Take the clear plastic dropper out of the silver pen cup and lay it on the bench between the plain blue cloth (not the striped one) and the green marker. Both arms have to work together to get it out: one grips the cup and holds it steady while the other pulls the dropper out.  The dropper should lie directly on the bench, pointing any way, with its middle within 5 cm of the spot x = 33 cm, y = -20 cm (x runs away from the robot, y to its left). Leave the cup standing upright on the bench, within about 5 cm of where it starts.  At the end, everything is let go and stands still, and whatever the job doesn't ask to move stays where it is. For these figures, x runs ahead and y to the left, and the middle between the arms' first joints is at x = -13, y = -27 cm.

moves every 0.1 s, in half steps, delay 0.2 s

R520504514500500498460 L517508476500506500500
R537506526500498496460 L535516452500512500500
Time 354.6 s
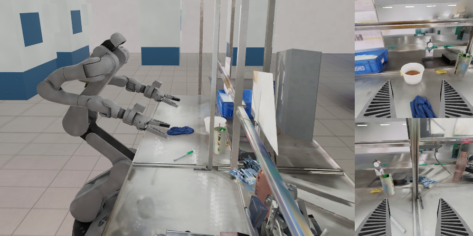C520 R490656634593535493490504401119e332607668 L505660759593536490487504401119e344607780

R548508533499498494460 L544520441500516500500
R532504521500498496460 L530512463500510500500
R532504519500498496464 L530510463500510498500
R541506526499498494488 L537518450500514500500
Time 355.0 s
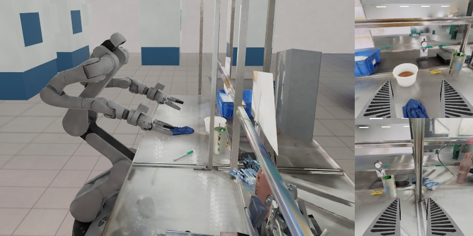C520 R496657639594533493491504400054e335613667 L510663751592536483480503402119e350616783

R550508533499498494500 L544522439500518500500
R532504521 L530510463500512500500
R534502518499498494500 L530510463500512498500
R543506525499498494500 L537518450500514500500
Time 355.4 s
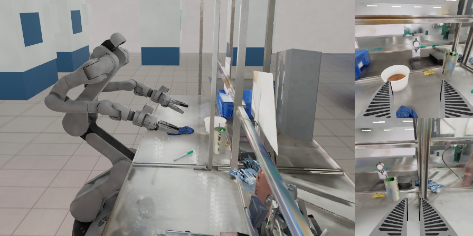C520 R503658643595530494493504400029e339621666 L517666742590536474472503404119e358626786

R552504531497498492500 L544522439500518500500
R534500518 L530510463500512500500
R534500518499498494500 L530510463500512500500
R543502525499498494500 L535518448498516500500
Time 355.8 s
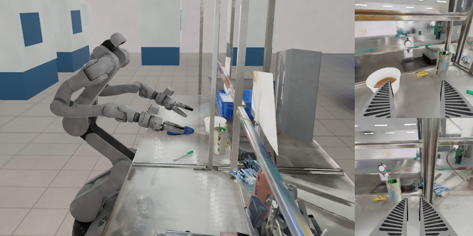C520 R511660648596527495494504400029e346628666 L524669732587536466462503408119e370635789

R552502531499498492500 L544520439500518498500
R534498518499498494500 L530512461500512500500
R536498516499498494500 L530512463500512500500
R545500523499498492500 L535518450498516500500
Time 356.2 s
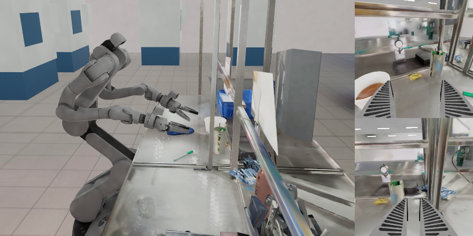C520 R518662653597523497496504400029e351634666 L530672723583535457453503412119e381641791

R553500528499498490500 L542520441498520500500
R536496516499498492500 L530510463500514500500
R538496516499498492500 L530510463500514498500
R547500521499498492500 L532520446500518500500
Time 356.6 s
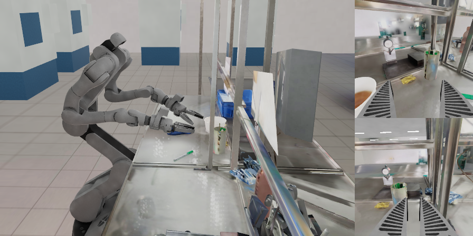C520 R525663657598520498497503400029e357639666 L536676715578535449445502417119e391645792

R555500526499496490500 L544518441500522498500
R538494516499498492500 L532506464500514498500
R538494518499498492500 L532506464500514498500
R547496521499498490500 L534514446498522500500
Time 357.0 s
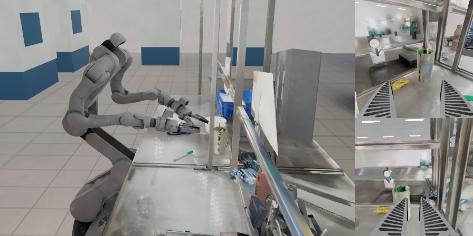C520 R533664661599515500499503400029e364643666 L542680706572536440435502424119e404648793

R551498521499496490500 L541514447498522498500
R538494514499498492500 L533504466500514498500
R534492512499498492500 L525504471500514498500
R531494511499498492500 L521506472498514498500
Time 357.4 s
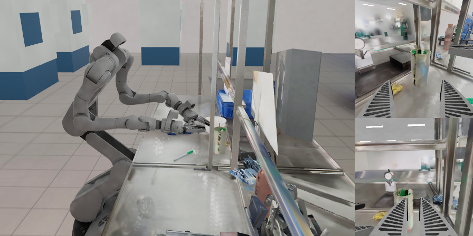C520 R541665664599510501501502400029e371647666 L547684697563535431426502433119e417649793

R529494509499498494500 L521504476498512498500
R525494507499498494500 L518502478500510500500
R521494508 L514502482500508500500
R517496506500498496500 L511500487500506500500
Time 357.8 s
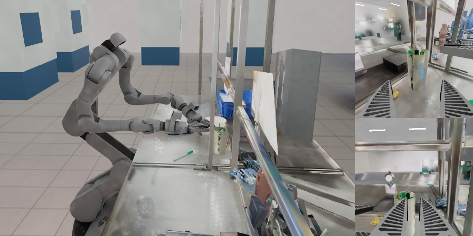C520 R546665666600506502502501400029e376649666 L551685692557535426420502440119e426648793

R515494504 L509500487498506498500
R513494505 L507500489
R510496503502498496500 L507500489500504500500
R511498505 L505500487500506500500
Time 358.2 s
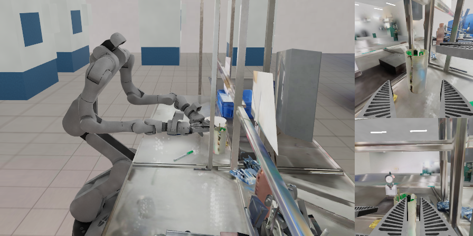C520 R549664666600504503503501400029e379650666 L553686689554535423418502443119e430648793

R510496501 L507502491
R508494499 L505502493
R506498499 L502498496
R504498498 L500498496
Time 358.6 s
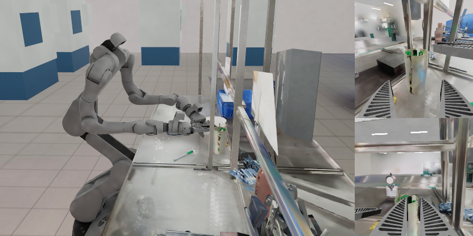C520 R551664667600503504504501400029e381651665 L554687688552535422417502445119e433647792

R502498498 L500498496
R502496498 L500498496
R502496498 L500498496
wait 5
R520500500 L516510476
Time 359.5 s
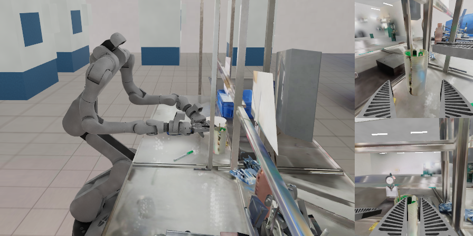C520 R551664667600503504504501400029e383651665 L554687687552534422416502445119e435648791

R542502501 L531520452
R536504502 L530512465
R534506500 L531508466
R536508500 L532516462
R536508500 L532512462
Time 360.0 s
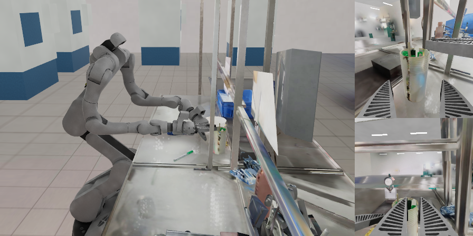C520 R558664667600502504504501400029e388652666 L558690679551534422416502446119e440648786

R520506502 L522504481
R516506502 L516504484
R518508502 L516508482
R518506500 L516508482
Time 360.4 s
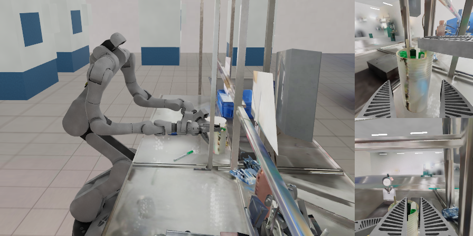C520 R563664668600502504504501400029e393653666 L562693673552534421416502446119e445648782

R514506498 L515506486
R512508501 L511504489
R510508501 L509504491
R508506501 L509504493
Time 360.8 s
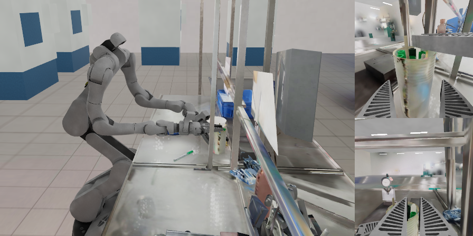C520 R566665668600502504504501400029e396654666 L564694670552534421416501446119e447648779

R506506499 L510504495
R506506499 L510504495
R508506499 L508504495
R506504499 L506502497
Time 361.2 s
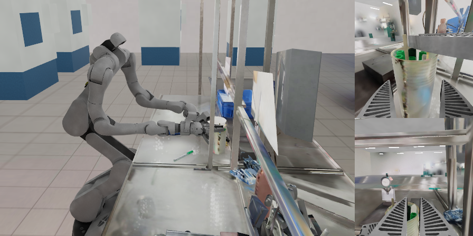C520 R568665668600502504504501400029e397654666 L566695668552534421416501446119e449648778

R502504500 L504502500
R500504500
R500506500
R500506500
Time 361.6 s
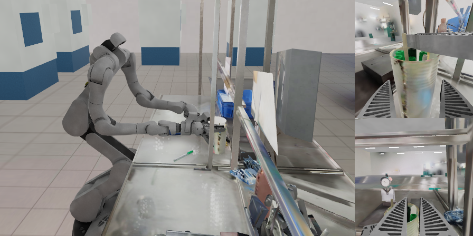C520 R568665668600502504504501400029e398654666 L566695667552534421416501446119e450647777

R500506500
hold
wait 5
R498502498 L500500500500500500495
R498504498 L500500500500500500495
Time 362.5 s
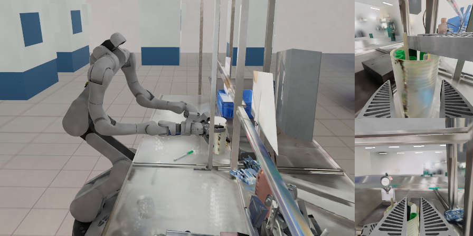C520 R568666668600503504504501400029e398654666 L566695667552534422416502445119e450647777

R498502498 L500500500500500500491
L500500500500500500491
L500500500500500500491
L500500500500500500491
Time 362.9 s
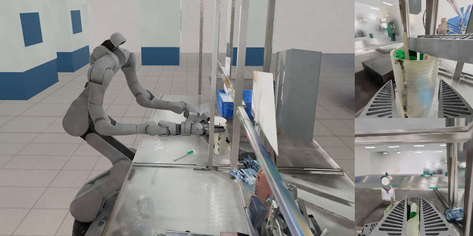C520 R568666668600503504504501400029e398654666 L566695667552534422416502445108e450647777

L500500500500500500491
L500500500500500500491
L500500500500500500491
L500500500500500500495
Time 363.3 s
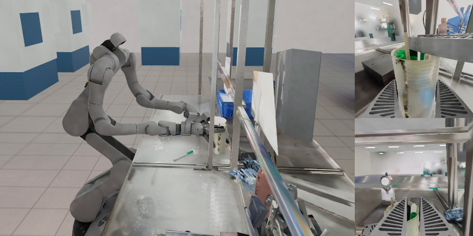C520 R568666668600503504504501400029e398654666 L566695667552534422416502445096e450647777

R498500500500500498495 L500500500500500500495
R498500500500500498495 L500500500500500500495
R500504500500500500492 L500500500500500500506
R500502500500500500492
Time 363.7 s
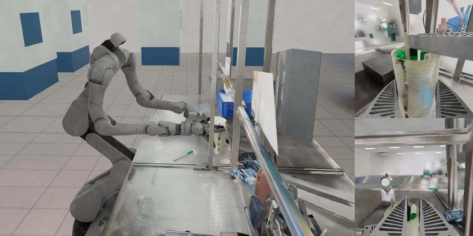C520 R568666668600502504504501400024e398654666 L566695667552534422416502445095e450647777

R500502500500500500492
R500502500500500500493
R500500500500500500494
R500500500500500500495
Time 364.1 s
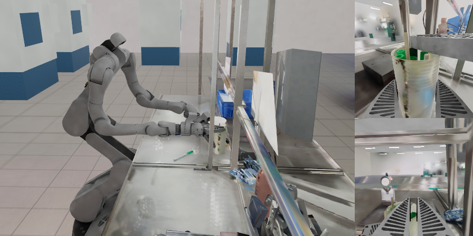C520 R568666668600502504504501400013e398654666 L566695667552534422416502445095e450647777

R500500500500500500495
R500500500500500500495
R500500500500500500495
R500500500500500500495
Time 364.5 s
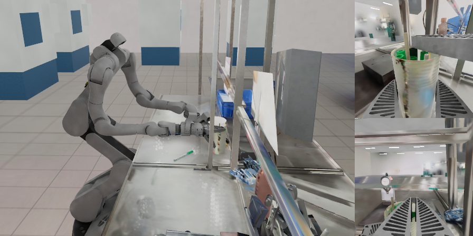C520 R568666668600502504504501400008e398654666 L566695667552534422416502445095e450647777

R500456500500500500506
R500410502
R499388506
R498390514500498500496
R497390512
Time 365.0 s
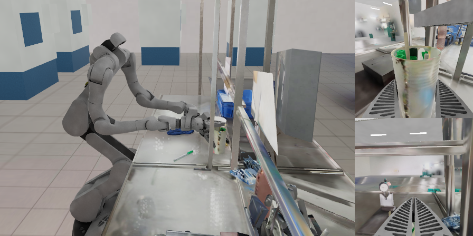C520 R568652666600502503503501400002e398654667 L566695667552534422416502445095e450647777

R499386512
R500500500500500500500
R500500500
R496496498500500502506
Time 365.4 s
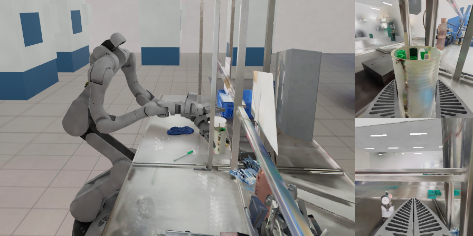C520 R568637667600502503503501400000e399653669 L566695667552534422416502445095e450647777

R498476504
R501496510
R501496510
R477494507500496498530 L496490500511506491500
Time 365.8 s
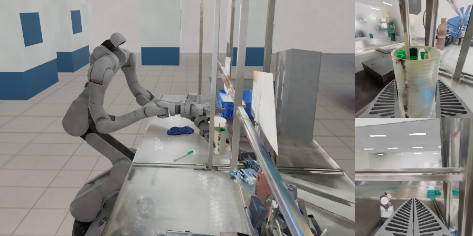C520 R567637666600502503503502400000e398653668 L566695667552534422416502445095e450647777

R452492503500494498530 L494480501522512480500
R437498495500494496519 L494472505525512473500
R434500489 L495472507523512471500
R435502491502496496500 L494476505523512471500
R435498491502494496500 L494476505523514471500
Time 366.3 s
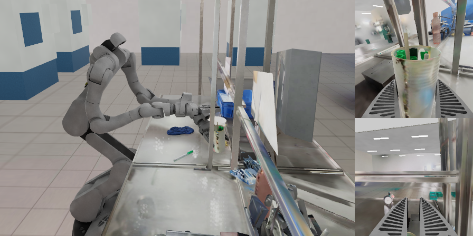C520 R559635666600500506506501400028e390653667 L565692668551538423414521453095e451646780

R435500491500496496500 L496472502523514469500
R437500493502496498500 L496474502521512470500
R459502494 L498482502512508481500
R465500496500498498500 L498486502510506485500
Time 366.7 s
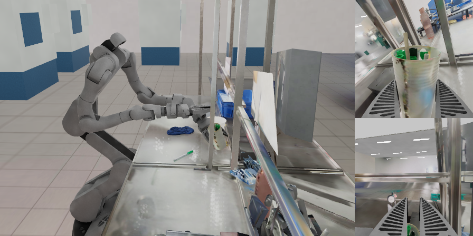C520 R546634664600496509509502400028e378650664 L564689668552540425417545467095e452644785

R463498494500496496500 L498486500512508481500
R461500494 L496484498510508481500
R474500497 L498488502507506487500
R488500499 L496486500510508483500
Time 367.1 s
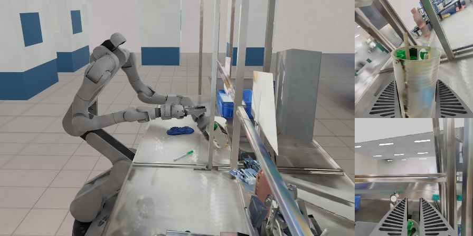C520 R539634662599495511511503401028e370647663 L564687669554540426422558475095e453642787

L494482501517510472500
L494482501519512468500
L494484501517514468500
L494484501516514466500
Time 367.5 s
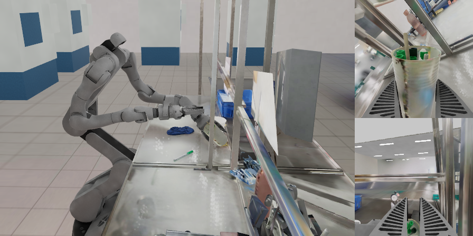C520 R537634662599495511511503401028e367646662 L563685669555539426431571486095e453641790

L492486501516514466500
L494492501510508481500
L496490500508508479500
L494488499511512471500
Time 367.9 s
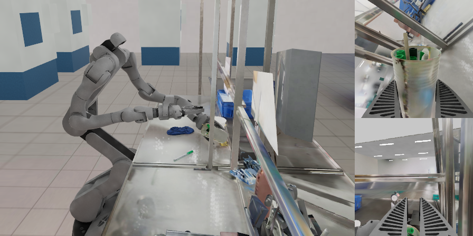C520 R536634662599495511511502401028e367646662 L562683670557535426447585500095e454638794

L492494501514514466500
L494496503514512466500
L496498502508506481500
hold
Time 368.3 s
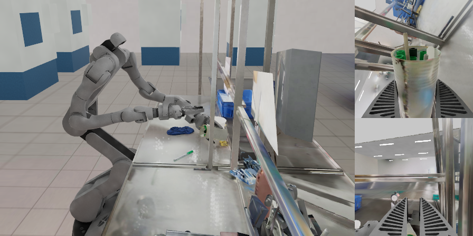C520 R536634662599495511511502401028e367646662 L562681669558530424467594511095e454637796

hold
hold
L502498500485502506500
L504498498471504511500
L508498499466502516500
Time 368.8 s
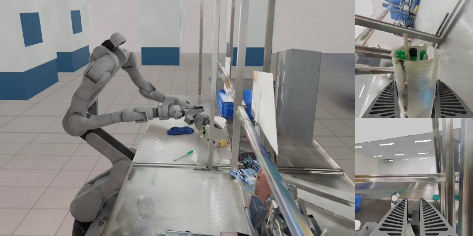C520 R536634662599495511511502401028e367646662 L561681670557527423471595512095e455636796

L508494499466502516500
L508494497466502516500
L510494497466500518500
L510494495466500520500
